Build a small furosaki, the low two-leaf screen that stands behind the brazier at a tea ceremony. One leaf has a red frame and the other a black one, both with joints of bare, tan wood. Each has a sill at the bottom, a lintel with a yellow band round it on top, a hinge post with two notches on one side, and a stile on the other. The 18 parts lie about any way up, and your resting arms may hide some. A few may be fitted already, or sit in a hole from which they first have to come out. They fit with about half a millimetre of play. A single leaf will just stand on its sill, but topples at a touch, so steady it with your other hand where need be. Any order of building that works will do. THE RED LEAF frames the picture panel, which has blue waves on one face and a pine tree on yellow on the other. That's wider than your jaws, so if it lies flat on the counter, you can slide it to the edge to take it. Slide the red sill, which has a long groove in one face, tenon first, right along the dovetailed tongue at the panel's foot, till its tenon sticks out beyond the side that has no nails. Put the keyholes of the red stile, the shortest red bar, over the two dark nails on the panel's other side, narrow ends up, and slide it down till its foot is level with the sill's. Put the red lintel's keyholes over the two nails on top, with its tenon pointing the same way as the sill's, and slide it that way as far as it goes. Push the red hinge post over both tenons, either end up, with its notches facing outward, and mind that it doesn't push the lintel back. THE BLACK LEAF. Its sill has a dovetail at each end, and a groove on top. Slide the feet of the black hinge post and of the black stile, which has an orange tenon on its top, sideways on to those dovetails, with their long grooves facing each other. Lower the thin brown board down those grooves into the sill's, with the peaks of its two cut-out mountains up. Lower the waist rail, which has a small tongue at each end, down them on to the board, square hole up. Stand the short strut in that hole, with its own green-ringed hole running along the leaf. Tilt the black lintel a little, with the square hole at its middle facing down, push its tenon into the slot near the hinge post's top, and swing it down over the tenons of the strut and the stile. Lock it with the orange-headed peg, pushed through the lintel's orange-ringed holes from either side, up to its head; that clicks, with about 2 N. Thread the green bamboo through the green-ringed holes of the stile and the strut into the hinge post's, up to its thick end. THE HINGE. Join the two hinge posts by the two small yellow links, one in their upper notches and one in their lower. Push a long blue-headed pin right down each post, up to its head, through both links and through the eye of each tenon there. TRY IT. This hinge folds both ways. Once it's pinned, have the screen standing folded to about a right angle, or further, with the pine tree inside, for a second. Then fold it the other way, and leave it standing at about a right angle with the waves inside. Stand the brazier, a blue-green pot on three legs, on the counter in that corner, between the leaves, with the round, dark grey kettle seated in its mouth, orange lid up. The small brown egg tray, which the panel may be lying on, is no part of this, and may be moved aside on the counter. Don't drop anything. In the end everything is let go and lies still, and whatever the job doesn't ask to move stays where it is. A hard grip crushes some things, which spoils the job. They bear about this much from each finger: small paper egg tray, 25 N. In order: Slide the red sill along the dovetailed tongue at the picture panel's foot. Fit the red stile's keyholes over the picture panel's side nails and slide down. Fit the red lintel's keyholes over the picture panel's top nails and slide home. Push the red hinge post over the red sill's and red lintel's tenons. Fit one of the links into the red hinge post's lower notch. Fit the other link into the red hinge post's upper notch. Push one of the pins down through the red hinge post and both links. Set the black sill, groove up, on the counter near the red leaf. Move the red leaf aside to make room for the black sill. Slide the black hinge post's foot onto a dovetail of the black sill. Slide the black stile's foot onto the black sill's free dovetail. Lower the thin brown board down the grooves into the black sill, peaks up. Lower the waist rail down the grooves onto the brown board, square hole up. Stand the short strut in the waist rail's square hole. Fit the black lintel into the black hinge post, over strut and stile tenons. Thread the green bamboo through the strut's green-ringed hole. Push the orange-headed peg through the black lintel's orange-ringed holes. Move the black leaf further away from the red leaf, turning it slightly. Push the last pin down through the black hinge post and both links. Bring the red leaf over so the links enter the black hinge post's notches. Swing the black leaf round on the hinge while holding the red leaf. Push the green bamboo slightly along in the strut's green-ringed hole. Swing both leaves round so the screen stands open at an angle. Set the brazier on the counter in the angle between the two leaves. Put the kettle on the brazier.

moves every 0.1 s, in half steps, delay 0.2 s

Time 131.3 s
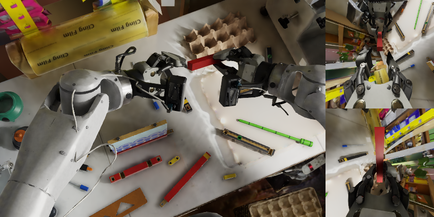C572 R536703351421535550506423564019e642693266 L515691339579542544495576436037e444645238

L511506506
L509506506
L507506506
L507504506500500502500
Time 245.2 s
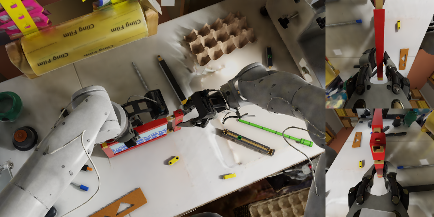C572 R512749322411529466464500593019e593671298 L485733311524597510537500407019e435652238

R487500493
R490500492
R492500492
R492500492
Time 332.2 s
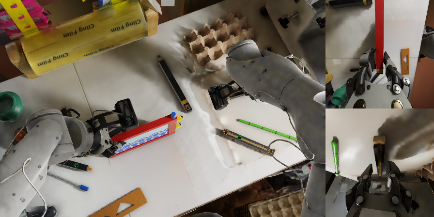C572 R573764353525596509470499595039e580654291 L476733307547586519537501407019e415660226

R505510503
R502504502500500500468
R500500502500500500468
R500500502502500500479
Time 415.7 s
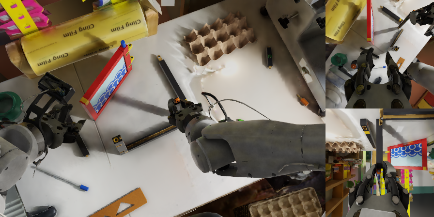C572 R513734332469570564410499457018e592640278 L456708312535581546581497442031e426634208

L563568473481558533500e516544577
L538540486488536518500e510532549
L521516496495514505500e505514522
L506504501
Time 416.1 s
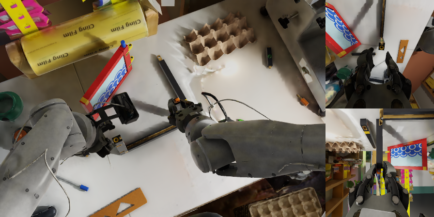C572 R513734332469570564410499457018e592640278 L470724304524596514546502411031e429642225

L504502501
L504502499
L504502499
L504502499
L504502499
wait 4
L502508500500500500509
L503514503500502500509
L503518503500502500505
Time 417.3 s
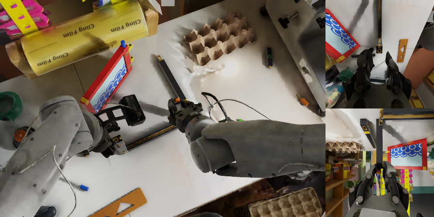C572 R513734332469570564410499457018e592640278 L472726304523597512543501410031e430643227

L503516503
L502514502
L502512500
L502512500
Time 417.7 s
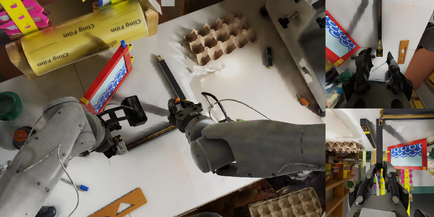C572 R513734332469570564410499457018e592640278 L473729305523597512542501409039e430645228

L500512502e492514507
L500510502e490514506
L500508502
L500508502
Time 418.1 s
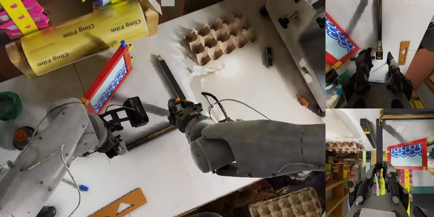C572 R513734332469570564410499457018e592640278 L474731305523597512542501409039e430646230

L500508502
L500508502
L500510500
L500510500
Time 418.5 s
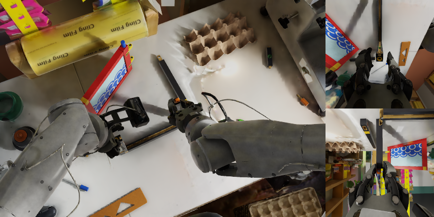C572 R513734332469570564410499457018e592640278 L474733305523597512542501409039e429647230

L500510500
L500510502
L500508502
L498504502500500500468
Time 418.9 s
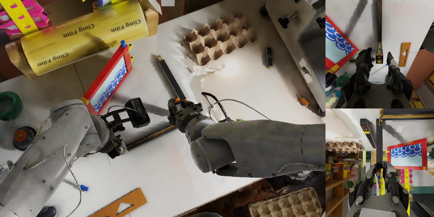C572 R513734332469570564410499457018e592640278 L474734305523596512542501409039e429648231

L498502502500500500468
L496502501500500500480
L496500501500500500489
L496500501500500500489
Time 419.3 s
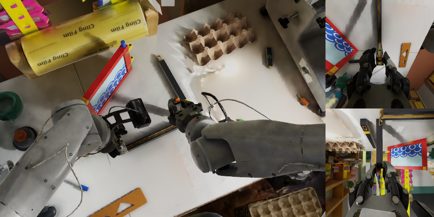C572 R513734332469570564410499457018e592640278 L475735305524596512542501409019e429648231

L496500501500500500489
hold
hold
hold
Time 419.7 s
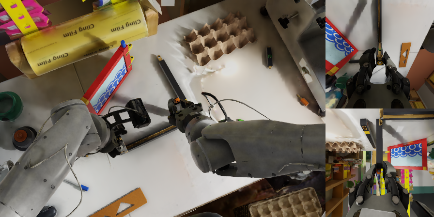C572 R513734332469570564410499457018e592640278 L475735306524596512542501409019e429649231

hold
R501500496
R504502491500498502490
R505502487
R507502487e499490487
R506502489e493486486
R505502495
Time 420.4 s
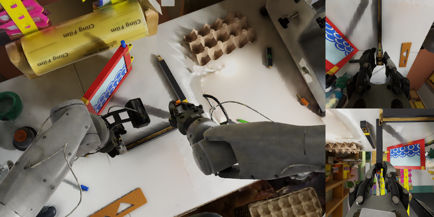C572 R513734330468570563410498456018e593640277 L474735306524596512542501409019e429649231

hold
hold
hold
hold
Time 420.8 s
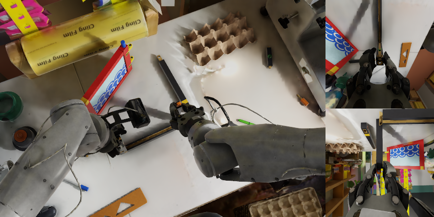C572 R514734329468570564410498456018e593639276 L474735306524596512542501409019e429649231

R502500498
R500500498
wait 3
R500502498502498500490
hold
R503502495
R506502489
R507502487
R507502487e498490489
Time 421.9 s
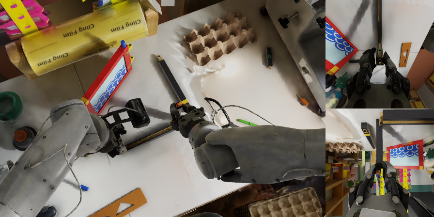C572 R514734329467569564410498456018e593639276 L474735306524596512542501409019e429649231

R504502491e496490489
R503502495
hold
hold
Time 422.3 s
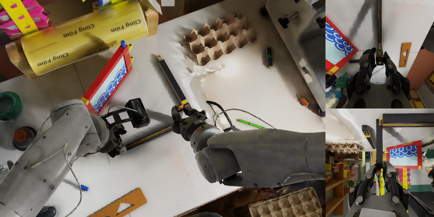C572 R515734327467569564410498456018e593638274 L474735306524596512542501409019e429649231

hold
R503502495
R506502489
R506502491
R506502491
R506502489
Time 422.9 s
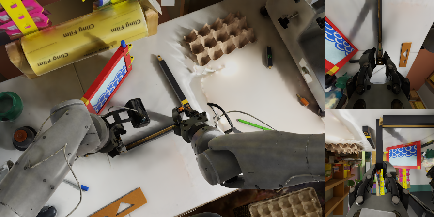C572 R515734326467569564411498455018e593637274 L474735306524596512542501409019e429649231

R506502491
R503502495
Re495494493
Re495494495
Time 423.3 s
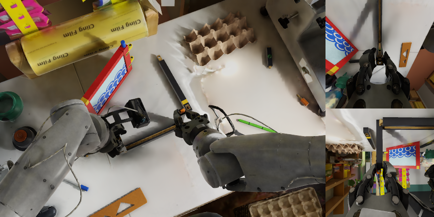C572 R516734324467569564411498455018e594637273 L474735306524596512542501409019e429649231

hold
hold
hold
R500502498498500500490
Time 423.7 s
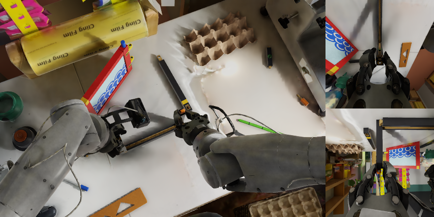C572 R516734324467569564410498455018e593637273 L474735306524596512542501409019e429649231

R503502497
R503502495496502499490
R503502495
R501502496
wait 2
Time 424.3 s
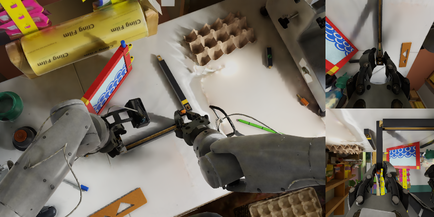C572 R517734324467570564410498456018e593636272 L474735306524596512542501409019e429649231

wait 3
R500500498498500498490
R501500496497502497490
hold
hold
R500500500496500499490
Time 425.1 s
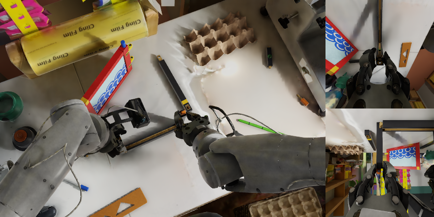C572 R517734323469571563410498457018e593636272 L474735306524596512542501409019e429649231

hold
Re493494492
Re493494492
hold
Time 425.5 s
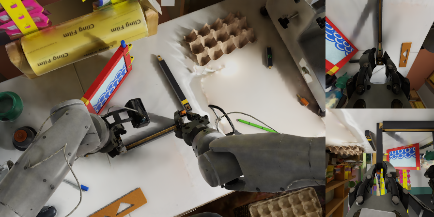C572 R517734323469572562410498457018e593636272 L474735306524596512542501409019e429649231

hold
hold
R500500500500500500514
R500500500500500500514
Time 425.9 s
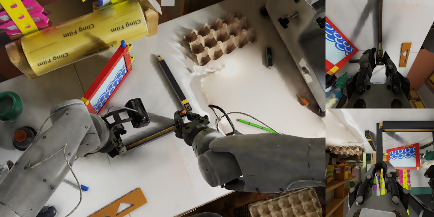C572 R517734323469572562410498457018e592635271 L474735306524596512542501409019e429649231

R500498500500500500511
R497494503
R497494503
R497494503
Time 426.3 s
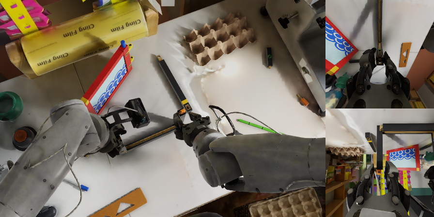C572 R517735322470573561410498457030e592635271 L474735306524596512542501409019e429649231

R497496503
R498498502
hold
hold
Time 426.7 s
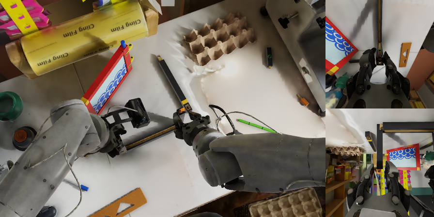C572 R517735323469573561410498457030e592635271 L474735306524596512542501409019e429649231

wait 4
R500522502
R497542505498500500500
R501558506495500497500
R500558508495500497500
R501536504
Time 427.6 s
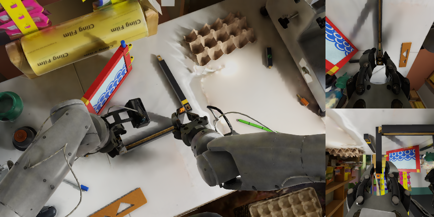C572 R516739324469573561410498457030e590637274 L474735306524596512542501409019e429649231

R502532502
R501534506
R503538505497500497500
R502522502
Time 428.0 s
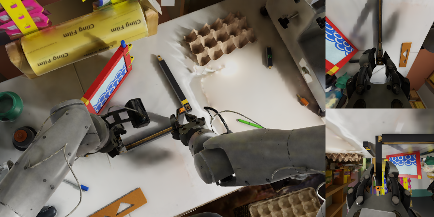C572 R516747325469574560410498456030e586641279 L474735306524596512542501409019e429649231

R502516502
R502518502
R502520502
R501518504498500500500
